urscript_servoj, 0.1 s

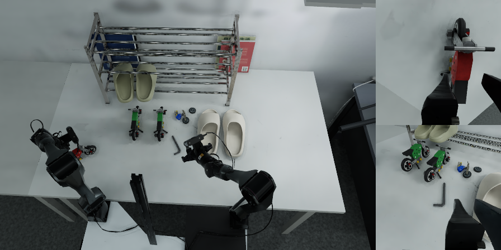R joints 44 79 -25 29 -20 -21, 272 -81 118, 71 44 -55, 53 -85 1, 27. L joints 48 89 -55 -14 63 104, 215 460 90, 13 -14 -98, -78 -62 -2, 60. Camera -349 -123 1351, 51 4 -86, 6 -100 -1
servoj([0.7679, 1.3738, -0.4378, 0.5136, -0.3491, -0.3646]) # right
rq_move(186) # right
servoj([0.8292, 1.5448, -0.9648, -0.2510, 1.0962, 1.8232]) # left
rq_move(102) # left

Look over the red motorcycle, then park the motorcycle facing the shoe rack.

servoj([0.8204, 1.6173, -0.9273, -0.2946, 1.0198, 1.8664]) # left
rq_move(101) # left
